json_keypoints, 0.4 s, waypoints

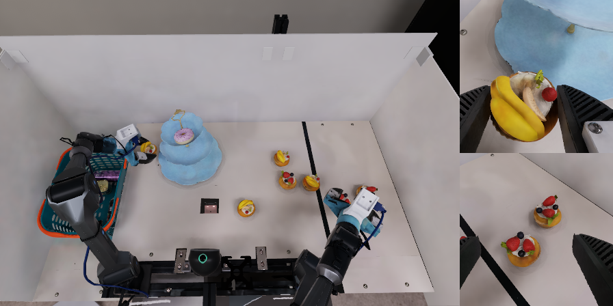R 183 -439 164, 62 -53 -58, -65 -76 0, 93. L 451 278 74, 33 -62 -71, -88 -47 0, 61. Camera -93 -30 935, 52 -1 -85, -2 -100 1
{"right": {"points": [108.4, -374.9, 232.9, 219.6, -395.5, 163.5, 146.4, -481.6, 163.8]}, "left": {"points": [410.4, 353.3, 158.4, 414.7, 259.3, 73.5, 486.5, 297.5, 73.9]}}

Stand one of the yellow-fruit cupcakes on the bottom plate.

{"right": {"points": [108.4, -374.9, 232.9, 219.8, -395.2, 163.5, 146.2, -481.8, 163.8]}, "left": {"points": [412.2, 295.2, 145.3, 429.4, 207.8, 60.4, 477.2, 234.2, 60.4]}}
